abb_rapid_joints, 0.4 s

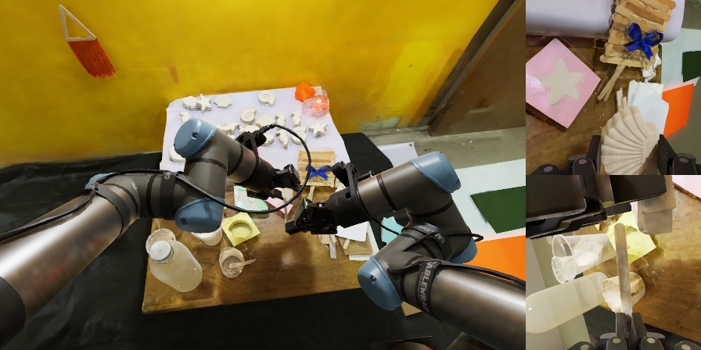R joints -62 -89 -146 -5 134 52, 326 -55 160, 0 77 -64, -21 -63 -75, 8. L joints -97 -99 -123 -44 51 -8, 430 -69 134, 0 -64 -77, 0 -77 64, 47. Camera 128 33 732, 52 -6 -85, -11 -99 0
T_ROB_R: MoveAbsJ [-61.5,-88.7,-146.4,-5.2,134.1,51.8], vmax, fine, tool0;
T_ROB_R: g_MoveTo 8.0;
T_ROB_L: MoveAbsJ [-97.2,-98.8,-123.3,-44.1,51.0,-8.0], vmax, fine, tool0;
T_ROB_L: g_MoveTo 47.4;

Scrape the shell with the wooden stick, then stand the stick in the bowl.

T_ROB_R: MoveAbsJ [-60.8,-87.9,-146.8,-5.1,133.7,52.7], vmax, fine, tool0;
T_ROB_L: g_MoveTo 8.2;
